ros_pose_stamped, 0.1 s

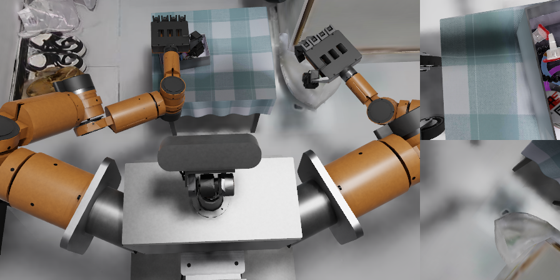R 450 -348 124, 8 8 -99, -99 9 -7, 52, tips -94 -74 149, -106 -127 153, -80 -144 151, -37 -90 43, -19 -109 35. L 581 73 65, -8 -17 -98, 76 63 -17, 24, tips -96 81 142, -87 103 145, -62 118 143, -37 90 42, -19 109 34. Camera -219 0 1279, 34 -1 -94, -4 -100 -1
right_pose: {position: {x: 0.4501, y: -0.3476, z: 0.1235}, orientation: {x: -0.676, y: 0.735, z: 0.001, w: 0.056}}
right_gripper: {position: 0.0517}
right_thumb: {thumb_x: -0.0939, thumb_y: -0.0735, thumb_z: 0.1491}
right_index: {index_x: -0.1055, index_y: -0.1274, index_z: 0.1530}
right_middle: {middle_x: -0.0799, middle_y: -0.1436, middle_z: 0.1511}
right_ring: {ring_x: -0.0373, ring_y: -0.0903, ring_z: 0.0426}
right_little: {little_x: -0.0187, little_y: -0.1091, little_z: 0.0355}
left_pose: {position: {x: 0.5807, y: 0.0729, z: 0.0652}, orientation: {x: 0.422, y: 0.902, z: -0.095, w: 0.000}}
left_gripper: {position: 0.0245}
left_thumb: {thumb_x: -0.0963, thumb_y: 0.0806, thumb_z: 0.1424}
left_index: {index_x: -0.0868, index_y: 0.1029, index_z: 0.1453}
left_middle: {middle_x: -0.0616, middle_y: 0.1176, middle_z: 0.1430}
left_ring: {ring_x: -0.0368, ring_y: 0.0903, ring_z: 0.0425}
left_little: {little_x: -0.0186, little_y: 0.1091, little_z: 0.0339}

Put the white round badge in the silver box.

right_pose: {position: {x: 0.4500, y: -0.3478, z: 0.1234}, orientation: {x: -0.676, y: 0.735, z: 0.001, w: 0.056}}
right_gripper: {position: 0.0509}
right_thumb: {thumb_x: -0.0931, thumb_y: -0.0734, thumb_z: 0.1492}
right_index: {index_x: -0.1060, index_y: -0.1280, index_z: 0.1531}
right_ring: {ring_x: -0.0372, ring_y: -0.0904, ring_z: 0.0432}
right_little: {little_x: -0.0187, little_y: -0.1092, little_z: 0.0357}
left_pose: {position: {x: 0.5807, y: 0.0730, z: 0.0752}, orientation: {x: 0.421, y: 0.902, z: -0.096, w: 0.001}}
left_gripper: {position: 0.0235}
left_index: {index_x: -0.0871, index_y: 0.1033, index_z: 0.1455}
left_middle: {middle_x: -0.0621, middle_y: 0.1184, middle_z: 0.1433}
left_ring: {ring_x: -0.0369, ring_y: 0.0904, ring_z: 0.0422}
left_little: {little_x: -0.0188, little_y: 0.1091, little_z: 0.0333}
